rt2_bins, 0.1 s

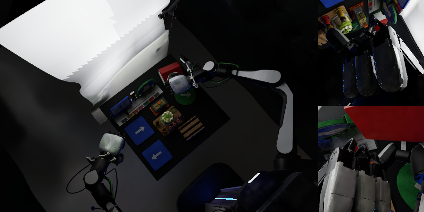R 547 -169 41, 8 -1 -100, -30 -95 -2, 15, tips 40 92 66, 43 51 71, 23 74 5, 38 72 -9, 49 71 -26. L 440 271 160, -48 -39 -78, 63 -78 1, 18, tips 34 -95 73, 35 -49 74, 17 -76 7, 31 -76 -4, 42 -79 -24. Camera 215 248 1392, 21 -19 -96, -68 -74 0

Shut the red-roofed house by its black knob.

0 128 128 128 128 128 128 255 128 128 128 128 128 128 128 128 128 128 128 128 128 128 128 128 128 128 128 128 128 197 128 128 128 128 128 128 128 128 128 128 128 128 128 128 128
